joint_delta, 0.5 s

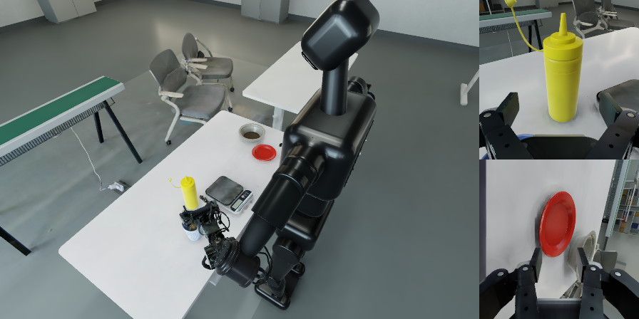R joints 0 -52 8 90 -19 -20 43, 246 -318 74, 80 24 -55, 52 16 84, 46. L joints -10 46 -26 -82 126 33 1, 374 253 140, 83 -47 -29, -49 -87 -1, 87. Camera -117 664 1010, 39 -59 -71, -83 -55 0

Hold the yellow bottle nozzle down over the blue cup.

R500500500500500500500499 L504467463528504492462501
